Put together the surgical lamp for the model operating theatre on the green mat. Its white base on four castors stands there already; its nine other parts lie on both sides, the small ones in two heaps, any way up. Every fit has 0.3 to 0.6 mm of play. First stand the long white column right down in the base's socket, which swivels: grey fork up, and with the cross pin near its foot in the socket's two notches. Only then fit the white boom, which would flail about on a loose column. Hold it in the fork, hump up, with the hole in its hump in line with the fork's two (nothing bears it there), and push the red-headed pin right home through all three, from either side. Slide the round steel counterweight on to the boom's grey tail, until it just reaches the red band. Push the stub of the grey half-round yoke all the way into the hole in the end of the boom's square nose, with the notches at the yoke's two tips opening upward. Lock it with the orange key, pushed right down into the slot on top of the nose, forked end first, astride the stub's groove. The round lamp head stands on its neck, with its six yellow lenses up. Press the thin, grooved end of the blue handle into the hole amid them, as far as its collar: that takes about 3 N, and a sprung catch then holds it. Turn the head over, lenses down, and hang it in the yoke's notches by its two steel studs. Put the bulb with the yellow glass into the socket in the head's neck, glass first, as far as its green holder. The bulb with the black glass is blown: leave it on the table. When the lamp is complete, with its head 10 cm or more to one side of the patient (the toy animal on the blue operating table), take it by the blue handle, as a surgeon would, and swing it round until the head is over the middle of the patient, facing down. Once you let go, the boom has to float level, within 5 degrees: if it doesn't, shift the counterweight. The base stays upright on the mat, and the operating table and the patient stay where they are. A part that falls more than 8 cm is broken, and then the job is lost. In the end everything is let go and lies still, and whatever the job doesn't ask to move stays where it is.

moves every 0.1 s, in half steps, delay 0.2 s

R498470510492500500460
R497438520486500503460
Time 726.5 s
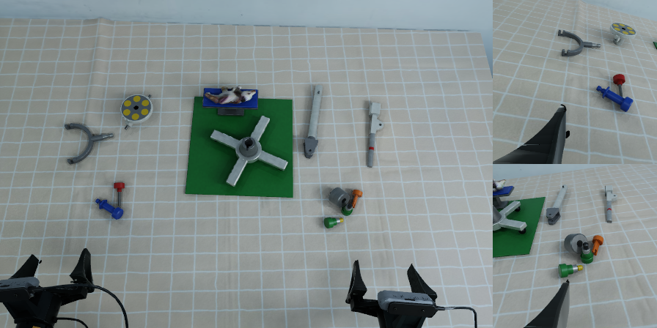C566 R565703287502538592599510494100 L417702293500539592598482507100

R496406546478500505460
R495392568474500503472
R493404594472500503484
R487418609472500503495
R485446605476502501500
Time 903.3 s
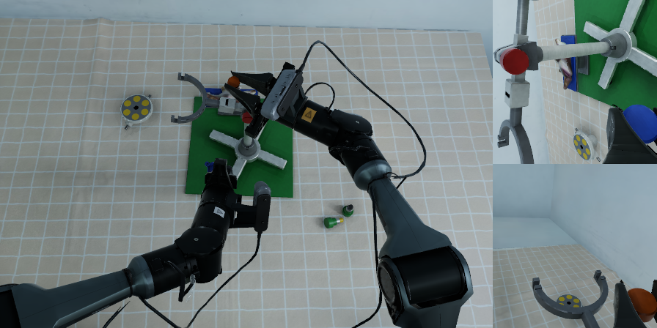C566 R495655361418504557556485582021 L486691325513564576490577437025

R530406541477572521490 L489542473487544489490
R529422529471570525490 L509544482491546486490
R527446511465566528490 L524534503501542482490
R526462495461562528490 L529524521511540477490
R521484477457560528490 L520512549523528475490
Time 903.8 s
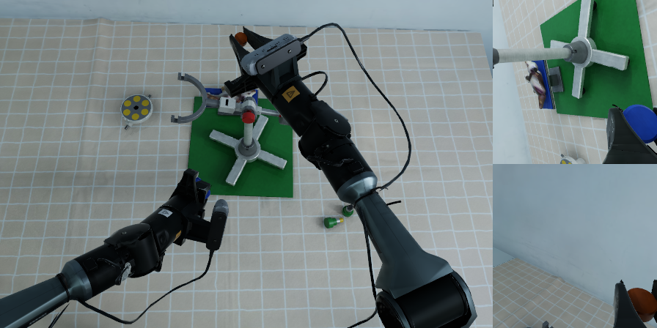C566 R499639370456511589590506543021 L482699321541567562475573437025

R514502465453558526490 L511508570533520476490
R496544458447556523490 L490502587541506482490
R482580457441552517490 L471494600547496488490
R472600465448542509490 L447490605548484494490
R469602474456532502490 L435488599546480500490
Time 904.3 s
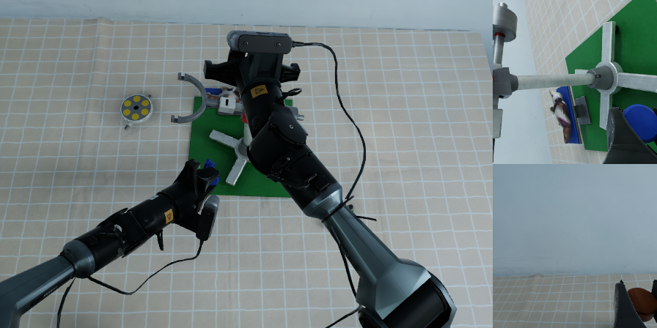C566 R498645364488538592596528501021 L483701336555546569479588458025

R479582485474520499490 L449492565532484500490
R488562491486514499490 L468496534516488501490
R500544496494510500490 L483498513506494500490
R508538500498508498490 L490502504
R508520500 L492502504
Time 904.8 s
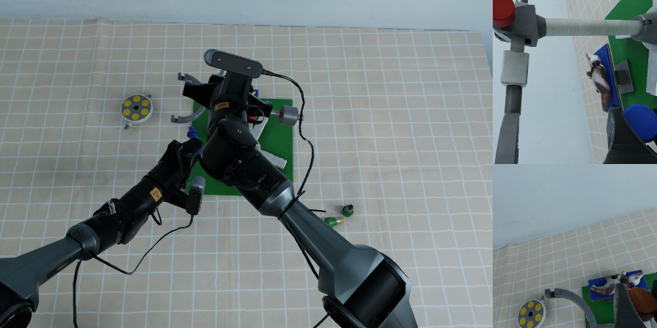C566 R494661361498553584595527486021 L476700347550534579481594472025

R504504502 L492502502
R502492502506500500490 L492504502
R500488502506500500490 L494502502
R500488500
R502484500506500498490
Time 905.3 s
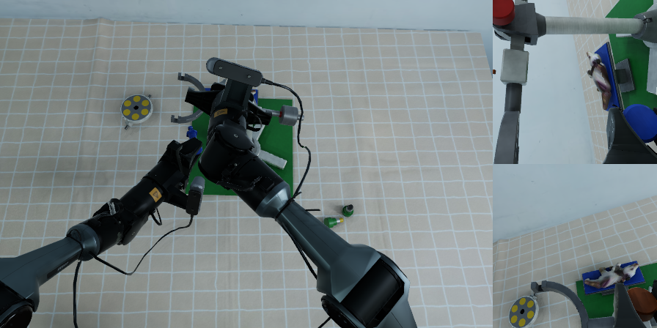C566 R494665361499555583595526484021 L476700347550533580482594472025

R502486500
R502488498
R500492498
R500494498
R500496498
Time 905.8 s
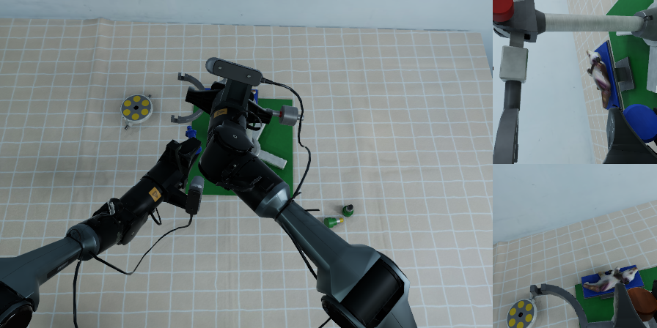C566 R495664361500553585595525484021 L476700347550533580482594472025

hold
hold
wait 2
R500504500502498500490
R500508500504496500490
R498512500504494502490
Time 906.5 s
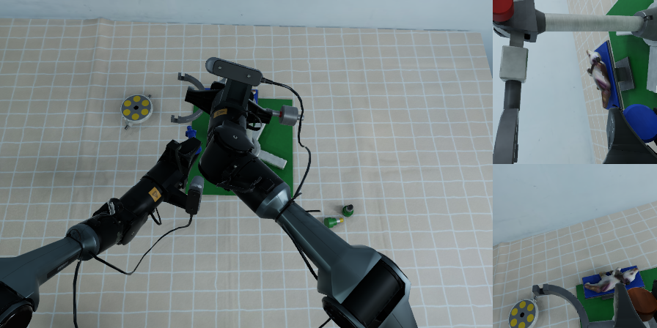C566 R495664361500553585595525484021 L476700347550533580482594472025

R496512502504494502490
R498510502
R498508504
R500506502
R500506502
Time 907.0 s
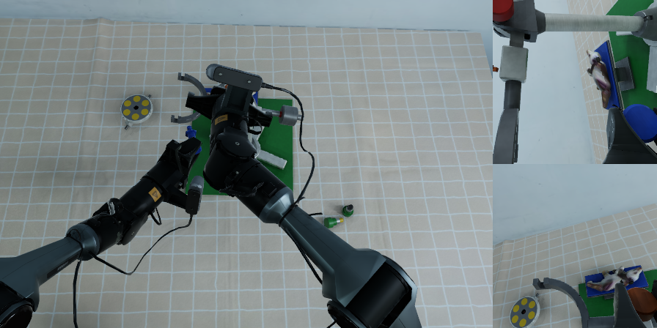C566 R494666361497551586596526488021 L476700347550533580482594472025

R502506502
R502504502
R502504502
R502504502
R502504502
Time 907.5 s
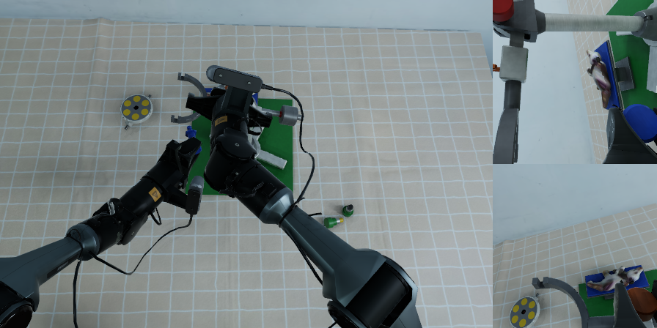C566 R494666361497551586596526488021 L476700347550533580482594472025

R504504502
R506504502
R506506502
R506504502
R506504502
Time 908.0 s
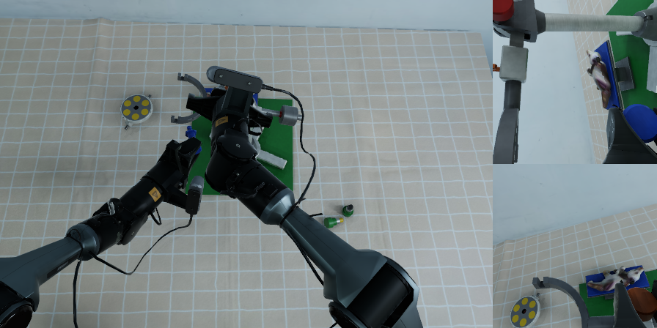C566 R494666361496550586596527489021 L476700347550533580482594472025

R502506502
R500506500498500498490
R498506500
R498504502
R498504502
R498504500
R498504500
R498504502
R498504500
R500506500
R502506500
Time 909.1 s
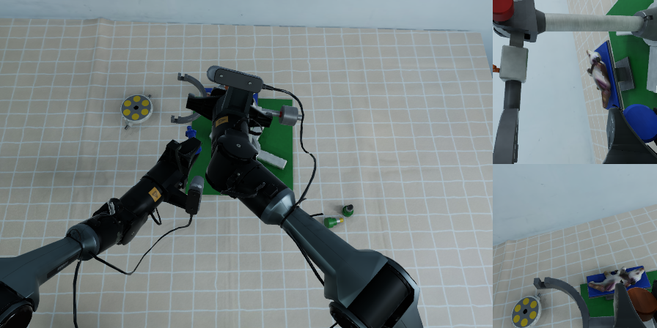C566 R494666361496550586596527489021 L476700347550533580482594472025

R500504500
hold
hold
hold
hold
R504502500
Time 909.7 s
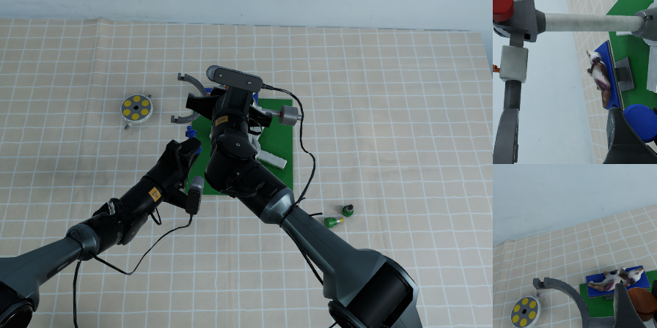C566 R494666361496551586596526489021 L476700347550533580482594472025

R506502498
R506502498500502500490
R508504496
R508504496
R506502498
R504502498
R504502498
R504502498
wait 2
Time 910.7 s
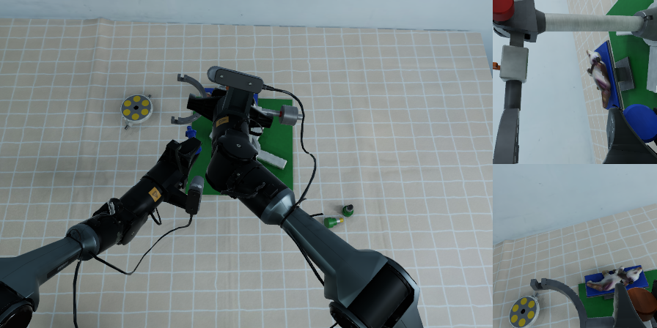C566 R495667361497551586596526488021 L476700347550533580482594472025

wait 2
R500498502
R498498504500502500490
R498496506500504500490
R498496506
R496496508500506502490
R496496508500506502490
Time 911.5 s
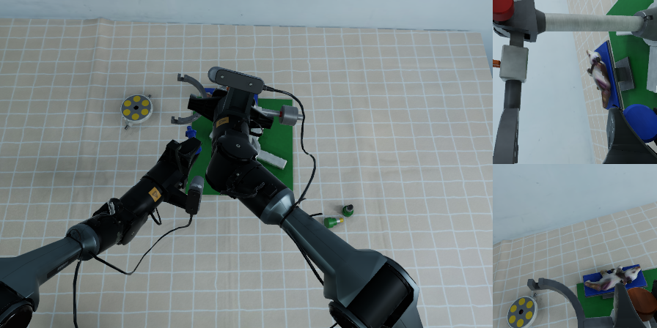C566 R495667361498551586596526487021 L476700347550533580482594472025

R498496506
R498496504
R498496502
R496496502
R496496500506502500490
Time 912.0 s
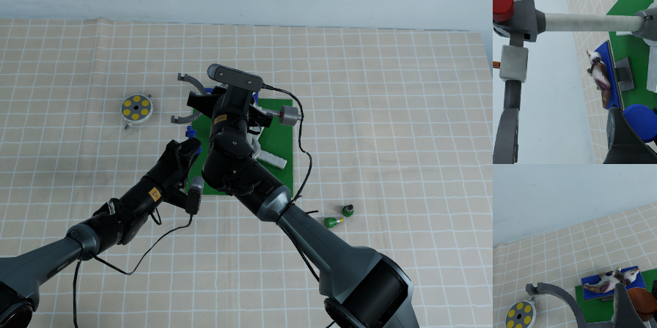C566 R495667362500551586595526485021 L476700347550533580482594472025

R496498498512502497490
R496498498510502498490
R498498500506500498490
R498498498508500496490
R498500496512502495490
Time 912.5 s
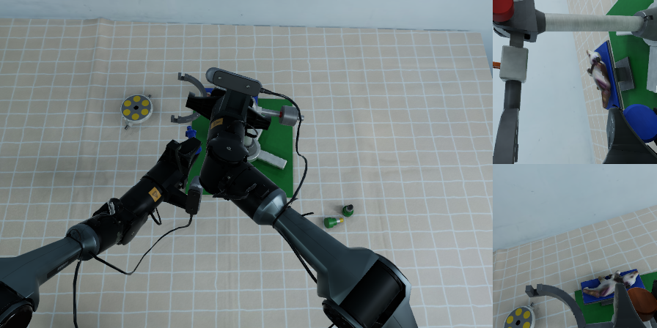C566 R495667362503548588595526483021 L476700347550533580482594472025

R498500496516502493490
R498500496516502493490
R496500494516502493490
R496498494516502493490
R496498496512502495490
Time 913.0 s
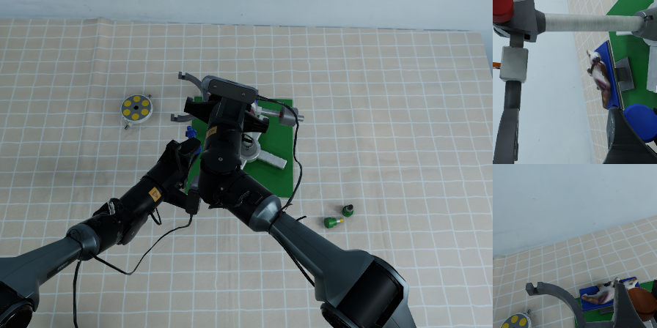C566 R494667361506539592596523484021 L476700347550533580482594472025

R498498498506500498490
hold
hold
hold
hold
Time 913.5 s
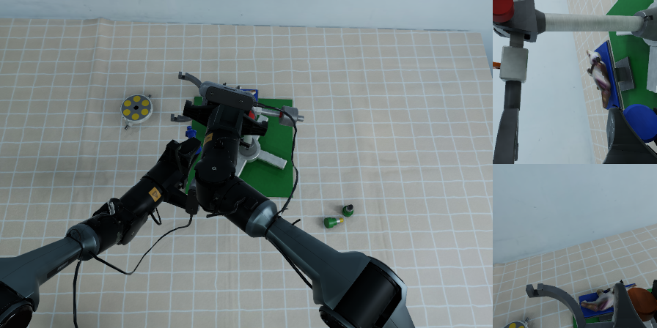C566 R495667361507536593596523484021 L476700347550533580482594472025

hold
hold
hold
R498500498504500498490
R496502496508500498490
R496506496510502498490
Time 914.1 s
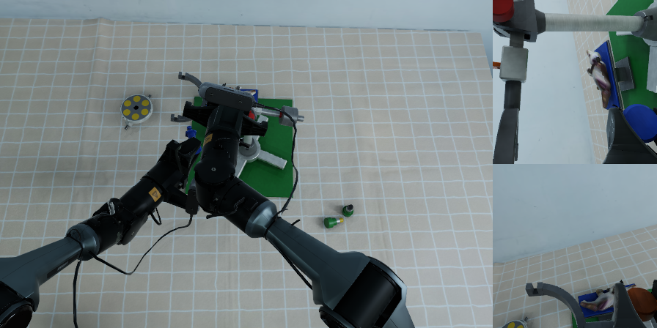C566 R494667360507535593596522485021 L476700347550533580482594472025

R496508496510502498490
R494510498506502498490
R494514498
R494514500
R494514498
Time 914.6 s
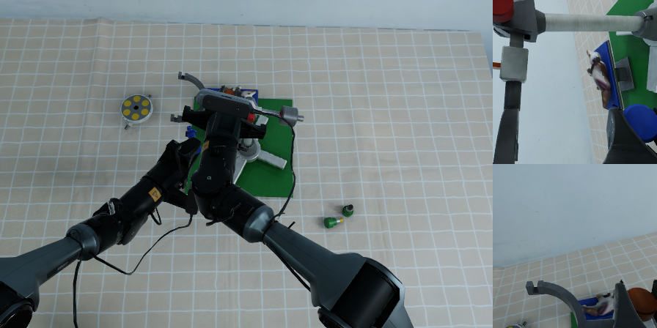C566 R494668360508530595597521485021 L476700347550533580482594472025

R496510498
R496508498
R496506498
R496504498
R498504498
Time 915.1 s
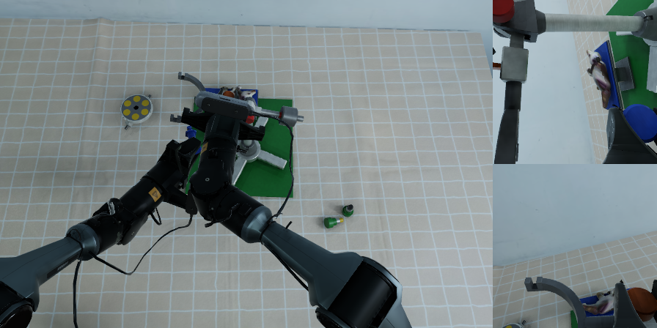C566 R493670360508530595597520485021 L476700347550533580482594472025

R496504498
R498504500
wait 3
L478498507492490494490
R502498502 L457496516485480489490
R502496502500500504490 L421492524471464477490
R504494500 L395484529462452470490
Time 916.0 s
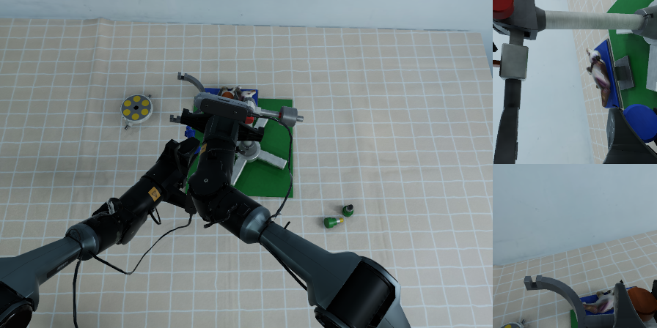C566 R493670360508530595597520485021 L472701348546536581487593466025

R504494500 L389478529458446462490
R504496502 L391478527456444456490
R502496502500498502516 L407480527456444452490
R504496502500498504516 L421480528455444448490
R501490478500500502513 L441476529455448446490
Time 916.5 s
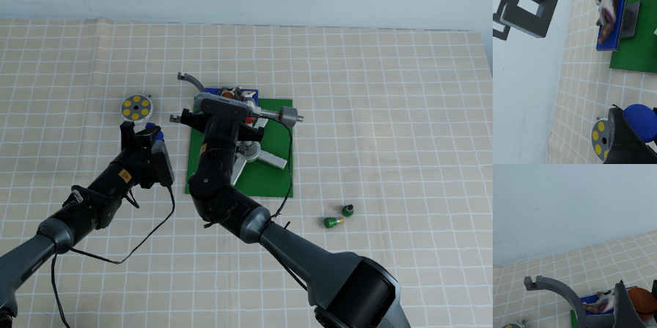C566 R493670360508530595597521485022 L452698354527549583523580445025

R500484454 L453474530455450442490
R491464434499494480515 L470476538455452440490
R484448429500486462515 L480484543455454440490
R483440445499478440508 L487500557453456440490
R482438461498474426500 L487508571451458440490
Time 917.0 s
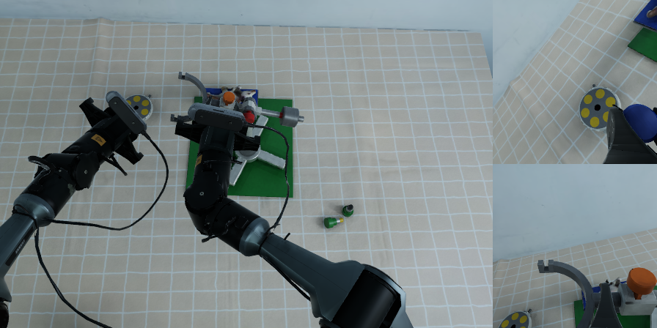C566 R489665350505529595599510492049 L443692364519564574573541445025

R481438473500472420500 L484530585451460444490
R481434477500470418500 L483548593453462448490
R481430477502468418500 L484562573464472462490
R481430475504468418500 L488566549475482475490
R481430473506468418500 L495554524485492487490
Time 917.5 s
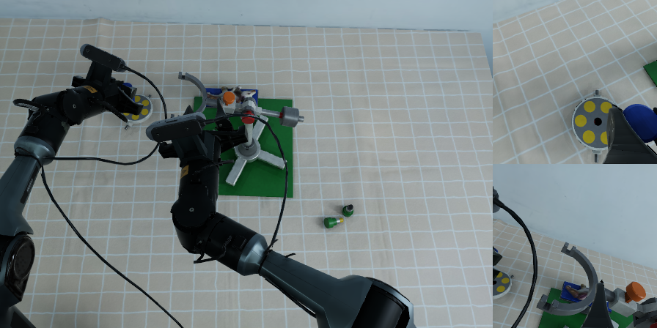C566 R483656345499528596591461512049 L440698381524575561593501462025

R483432473508468418500 L499540512492498492490
R485432471510470417500 L502520504
R485432471510470419500 L502504502
R486430469512470419500 L502494502
R488430467512468421500 L504492502
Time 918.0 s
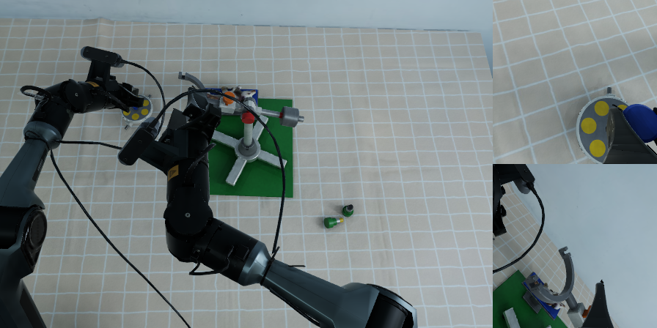C566 R477644340491525596549417526049 L439707384526578556594492467025

R490434466514470423500 L504492502
R492436468516470425500 L502496500
R497446474515476439500
R499456478512482453500
R503470486507490476500
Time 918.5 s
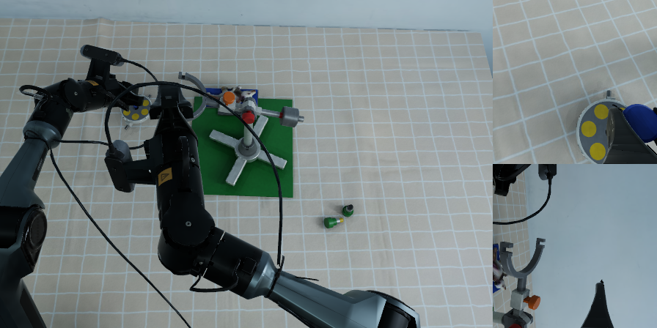C566 R473633334483523596493403522049 L439706384526578557594493466025

R506482492502496490500
R508488496
R510488498
R508490498
R508490498
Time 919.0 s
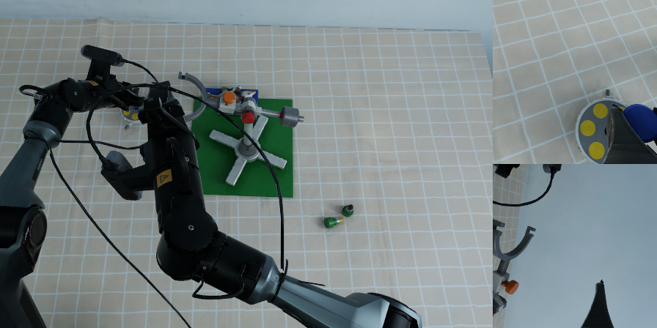C566 R472630333482522596481404519049 L439706384527578557594493466025

R508490498
R506492498
R504494500
hold
hold
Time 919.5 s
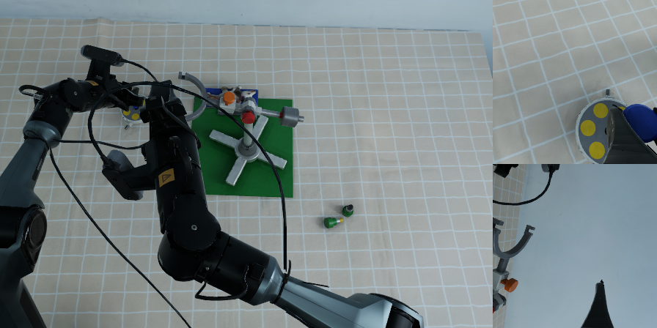C566 R473629332482522596482404519049 L439706384527578557594493466025

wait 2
L500504500
L502508500502500502490
L498512502
L496514502
L496514502
L496516502
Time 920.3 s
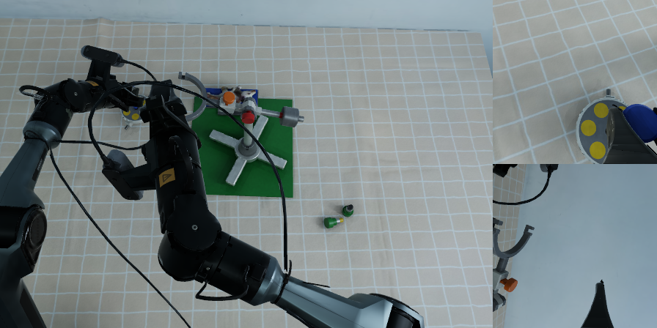C566 R473629332482522596482404519049 L439707384527578557594493465025

L496516502
L496516504
L496514504
L496512506
L496510506
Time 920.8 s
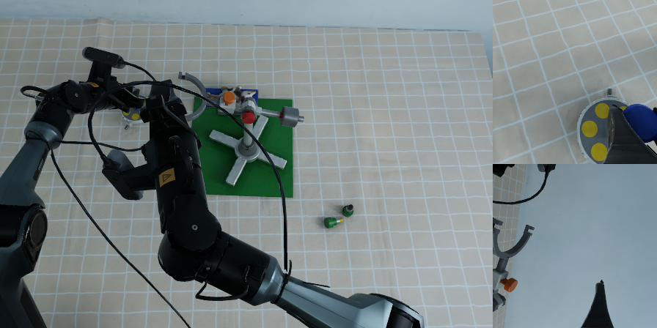C566 R473629332481522596482404519049 L439708384527578557593493465025

L496508508
L496508508
L496508506
L496506506
L498506504
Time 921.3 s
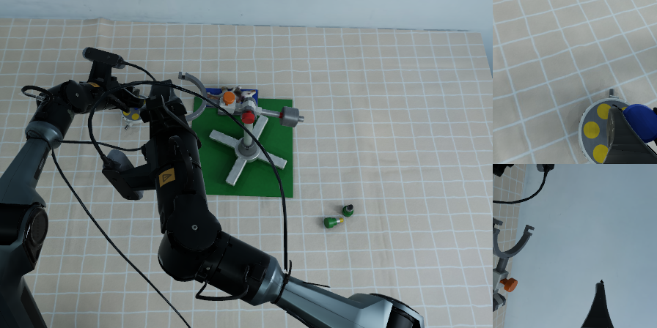C566 R473629332481522596482404519049 L439709385527578557594493465025

L498506504
L498504502
hold
hold
hold
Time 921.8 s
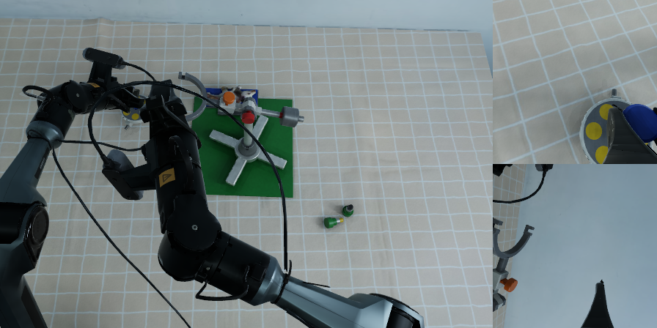C566 R473629332481522596482404519049 L438710385526578557594494466025

hold
hold
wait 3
L502500498504500502490
L504500496508500502490
L504500494512500501490
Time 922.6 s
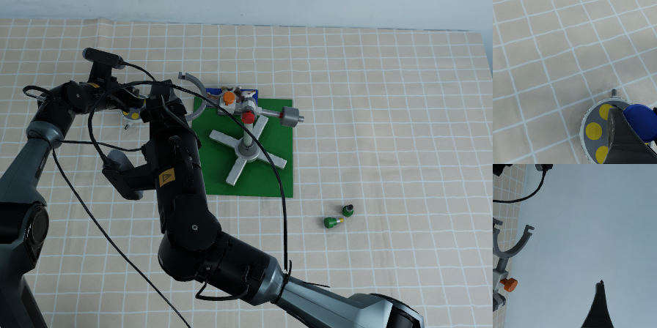C566 R473629332481522596482404519049 L438710386526577558594494466025

L504500492514500501490
L504496494514502501490
L502496494514502501490
L502500496512500501490
L502502496512500501490
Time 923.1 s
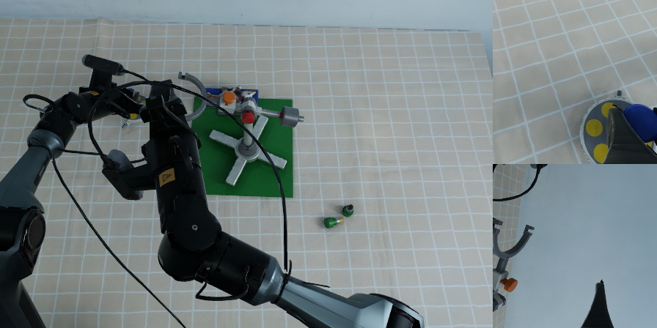C566 R473629332481522596482404519049 L438711384525572565594498466025

L502508498508500502490
L502514498
L504516498
L504520496
L504524494
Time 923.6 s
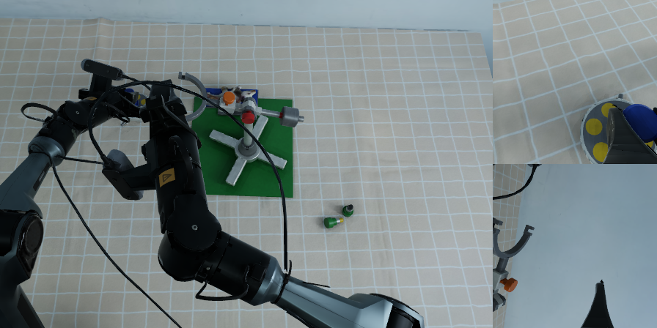C566 R473629332481522596482404519049 L438711385524568569594501466025

L504528494
L504530494
L504528494494502500490
L504528492492502500490
L506528492492502500490
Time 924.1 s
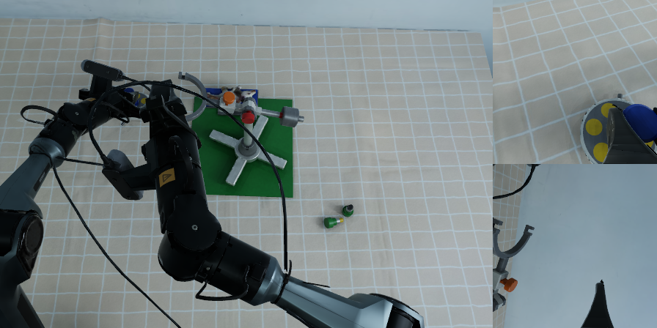C566 R473629332481522596482404519049 L438711385524567570594501466025

L504528492492502500490
L504528492492502500490
L504526492492502500490
L504524494494502500490
L504516494
L504510494
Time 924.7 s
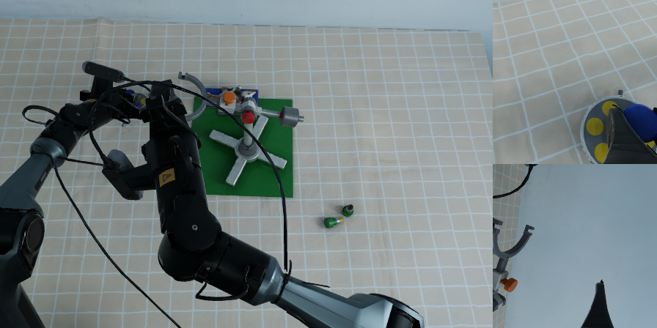C566 R473629332481522596482404519049 L438713385524568569594501466025

L504508494
L504508494
L504508496
L502508496
L502508496
L502506496
L502506496
L502506496
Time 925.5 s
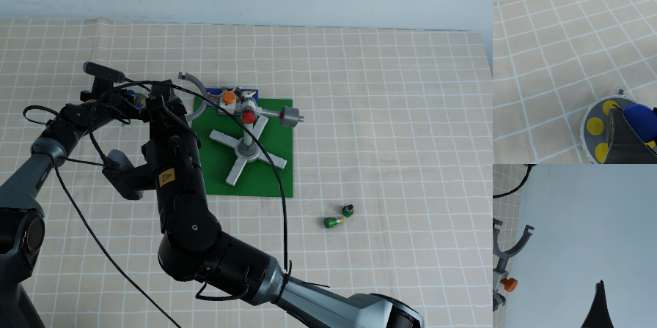C566 R473629332481522596482404519049 L438713385524568569594501466025

L502506498
L502506498
L502506496
L502506498
L502506498
L502506496
L502506498
L502496498
L502488496
L502478496
L504470498
L504448498
L504426500
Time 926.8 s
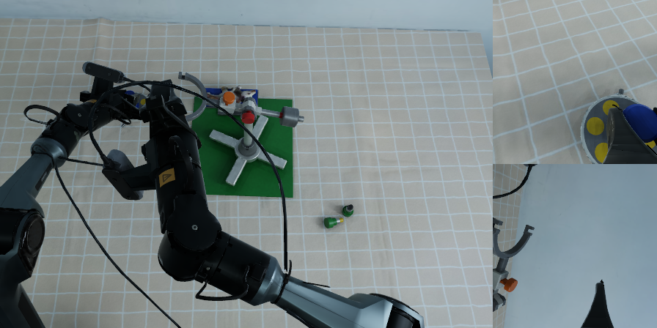C566 R473629332481522596482404519049 L437713384523569568594501467025

L504430504
L502432510508500498490
L501434516514500497490
L501434518516498497490
L501432520516498499490
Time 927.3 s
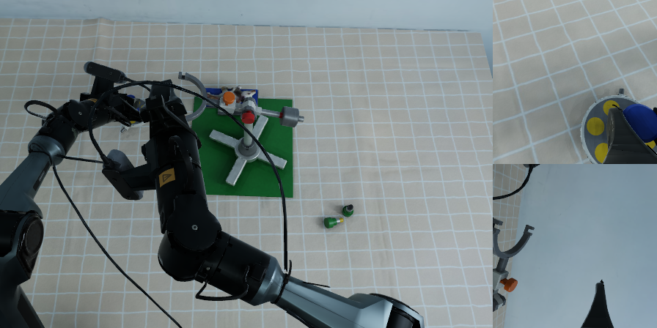C566 R473629332481522596482404519049 L438713381524574563594499465025

L499434518516498497490
L499436518516498499490
L497442520516498499490
L497458516512498499490
L496478510508498500490
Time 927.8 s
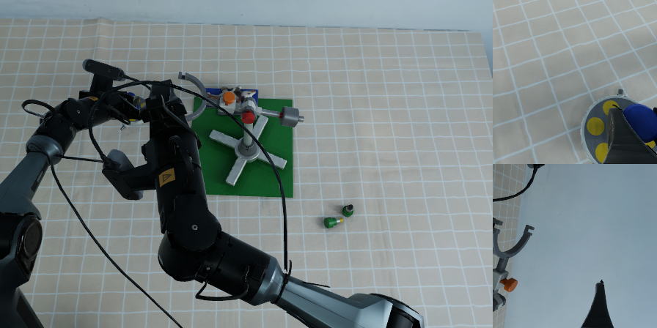C566 R473629332481522596482404519049 L439708382525572565594499465025

L496492506
L496498504
L496500504
L498500502
hold
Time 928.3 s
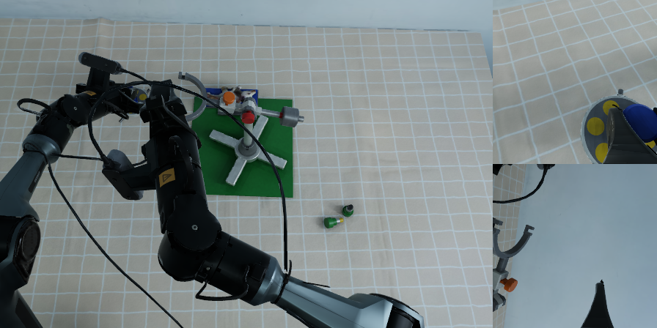C566 R473629332482522596482404519049 L438705384525570567594500465025

hold
hold
R507492512502500498500 L503488486498496492490
R515484521506500496500 L507472472495492484490
R524474535508500492500 L516446451492482464490
R526466543509498490500 L523428435487476449490
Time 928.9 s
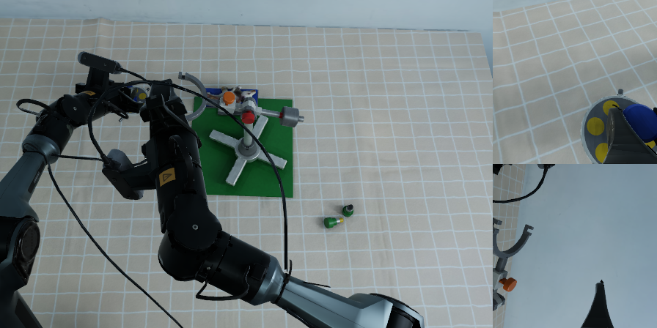C566 R475627334482522596481404518049 L439701382526568569595496468025

R518472531508498492500 L531420432481472435490
R505488518506496496500 L535420434478470427490
R496500506 L537422442476470423490
R492504504 L535424446474472421490
R496504504 L538424452472476419490
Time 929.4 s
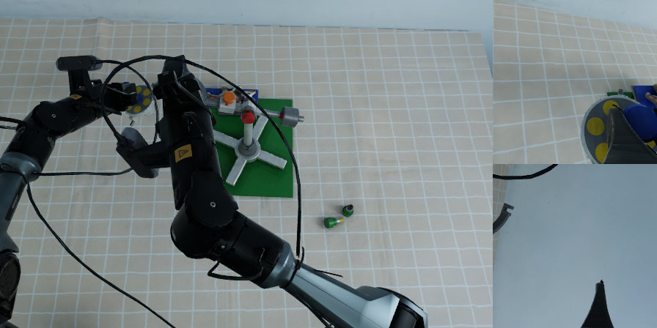C566 R478623338483519597477404514049 L445684372538560570590459487025

R498502502 L538422454472478419490
R498502502 L540418454472482419490
L540414454472484417490
L538410454470490417490
L538406454470492415490
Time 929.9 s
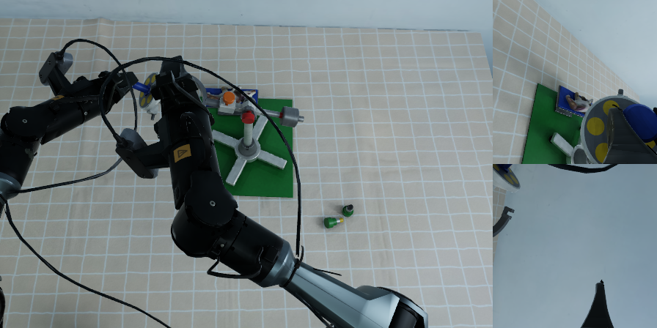C566 R477624339482519597476404514049 L451664365554545571556418510025

L538400450470498415490
L538392448470502415490
L533392444472506421490
L531394444474510425490
L524412453479510441490
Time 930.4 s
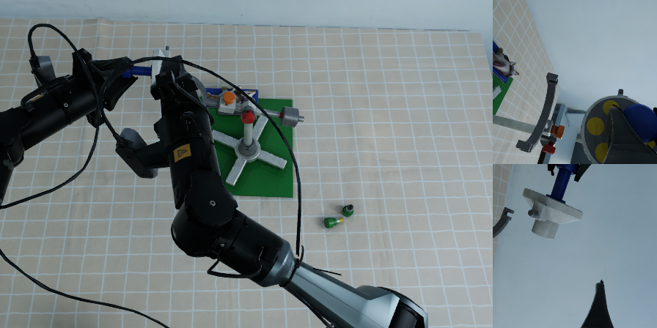C566 R477624339482519597477404514049 L456643358568523569503404529025

L520432461484510455490
L515462473491510472490
L511482483493508486490
L508492490496508492490
L508496492498508496490
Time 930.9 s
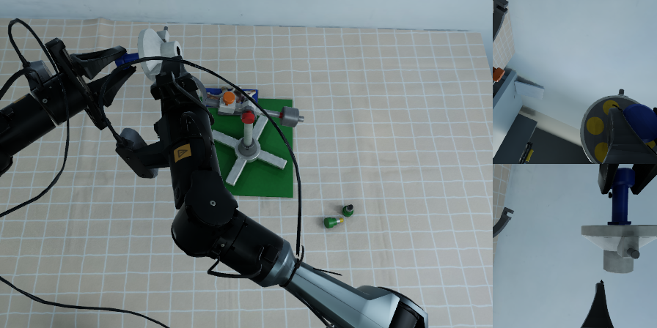C566 R477624339482519597477404514049 L458630352574509567478410536025

L508498492498508496490
L510498492498506496490
L508498494498506498490
L504500496
hold
